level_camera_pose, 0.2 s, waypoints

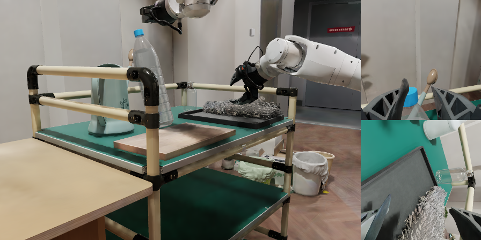R 191 123 1136, -48 54 69, -9 -82 57, 82. L -100 -118 1062, -55 18 82, 83 0 56, 30. Camera 262, 0 19 98, 100 0 0
R548531534452554569491418557082 L475470516445518582583500556030

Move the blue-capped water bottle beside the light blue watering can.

R548531534452554569491418557083 L471471517441519578580500560062
